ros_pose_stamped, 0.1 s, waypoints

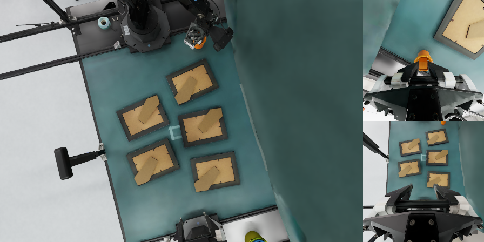R 2 -268 284, 0 60 -80, 100 -1 0, 65. L 208 352 67, 3 -2 -100, -81 -58 -2, 24. Camera 36 2 940, 1 4 -100, 97 -26 0
right_pose: {position: {x: 0.0024, y: -0.2676, z: 0.2840}, orientation: {x: -0.674, y: -0.666, z: -0.225, w: 0.225}}
right_gripper: {position: 0.0652}
left_pose: {position: {x: 0.2081, y: 0.3525, z: 0.0668}, orientation: {x: -0.889, y: 0.458, z: -0.018, w: 0.000}}
left_gripper: {position: 0.0235}

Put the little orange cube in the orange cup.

right_pose: {position: {x: 0.0023, y: -0.2678, z: 0.2835}, orientation: {x: -0.674, y: -0.667, z: -0.225, w: 0.225}}
left_pose: {position: {x: 0.2067, y: 0.3521, z: 0.0671}, orientation: {x: -0.889, y: 0.458, z: -0.018, w: 0.001}}
left_gripper: {position: 0.0298}
